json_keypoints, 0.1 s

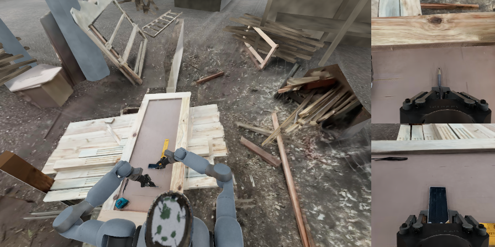R 541 222 23, 1 69 -72, 100 -4 -3, 38. L 367 201 54, -4 -57 -82, -100 7 -1, 6. Camera -73 -46 1265, 66 4 -75, 6 -100 0
{"right": {"points": [539.9, 139.0, 109.2, 512.0, 223.3, 23.5, 569.8, 220.9, 21.9]}, "left": {"points": [371.2, 269.4, 152.7, 353.8, 202.0, 54.1, 379.9, 200.1, 54.2]}}

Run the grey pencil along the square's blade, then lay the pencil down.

{"right": {"points": [539.8, 139.0, 109.3, 531.0, 222.5, 23.1, 551.0, 221.7, 22.5]}, "left": {"points": [411.9, 311.9, 171.6, 407.2, 250.2, 68.3, 427.0, 248.7, 70.2]}}
